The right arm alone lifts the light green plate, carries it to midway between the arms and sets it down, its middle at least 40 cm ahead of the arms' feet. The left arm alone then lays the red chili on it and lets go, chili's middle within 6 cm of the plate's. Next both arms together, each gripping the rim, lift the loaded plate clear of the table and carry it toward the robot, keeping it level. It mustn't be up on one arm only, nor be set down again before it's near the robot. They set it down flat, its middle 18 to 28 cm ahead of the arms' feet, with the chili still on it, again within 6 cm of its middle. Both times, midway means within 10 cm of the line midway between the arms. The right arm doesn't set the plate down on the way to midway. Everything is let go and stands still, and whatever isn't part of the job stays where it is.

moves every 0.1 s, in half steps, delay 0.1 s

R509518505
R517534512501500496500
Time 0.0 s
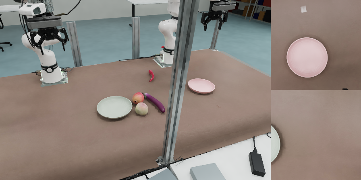C533 R409585458502600501408503461090e352531560 L620582539505600500401505488089e590528653

R530564522503502492494
R544588531505502487494
R558614546507504481486
R562628559509506476491
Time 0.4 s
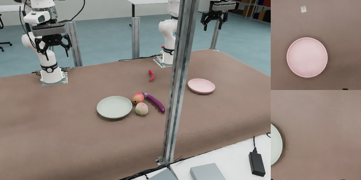C533 R414594459505600503409506460084e352531560 L620582539505600500401505488089e590528653

R565638568510508472481
R564640574512510468489
R562640576510510465480
R560638575511508464489
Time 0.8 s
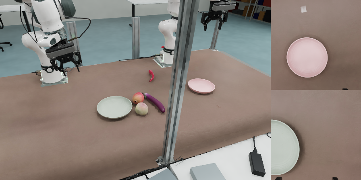C533 R425616465518598508409520464065e353531561 L620582539505600500401505488089e590528653

R555638571510506465480
R553638564510504467489
R552642555508504471482
R552646544508504473491
